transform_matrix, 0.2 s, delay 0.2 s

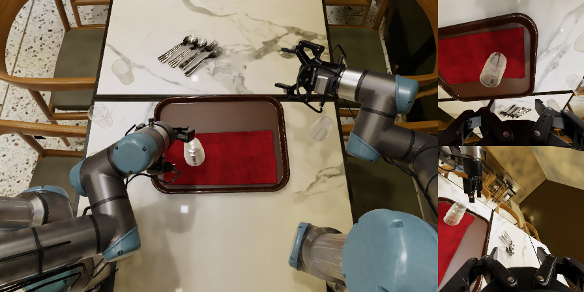R 508 -167 279, 51 77 -39, 70 -10 71, 88. L 383 131 161, 55 -8 -83, 13 99 -2, 87. Camera 25 -6 978, 35 0 -94, 0 -100 0
right matrix: -0.508 0.697 0.506 0.508 0.628 -0.101 0.771 -0.167 0.589 0.710 -0.387 0.279; gripper: 0.088
left matrix: -0.825 0.126 0.551 0.383 0.096 0.992 -0.083 0.131 -0.557 -0.016 -0.830 0.161; gripper: 0.087

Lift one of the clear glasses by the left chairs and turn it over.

right matrix: -0.507 0.697 0.507 0.508 0.628 -0.103 0.771 -0.167 0.590 0.709 -0.386 0.279; gripper: 0.087
left matrix: -0.782 -0.310 0.540 0.447 -0.254 0.951 0.178 0.303 -0.569 0.002 -0.823 0.126; gripper: 0.088
